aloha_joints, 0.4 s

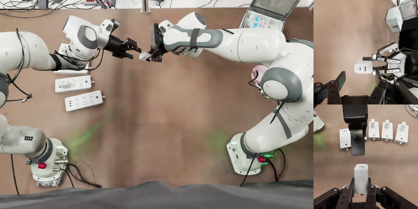R joints 18 15 27 -119 47 151 -87, 443 -16 242, -1 63 -78, 100 1 -1, 28. L joints -5 7 -37 -125 -69 146 15, 440 49 276, 1 -76 -65, 1 -65 76, 68. Camera -169 -28 1210, 34 -2 -94, -3 -100 1
[-0.082, 0.128, -0.638, -2.188, -1.207, 2.556, 0.267, 0.77, 0.316, 0.259, 0.473, -2.071, 0.826, 2.634, -1.515, 0.32]

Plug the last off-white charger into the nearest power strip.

[-0.084, 0.132, -0.641, -2.185, -1.219, 2.559, 0.279, 0.77, 0.316, 0.259, 0.479, -2.068, 0.837, 2.639, -1.524, 0.00]
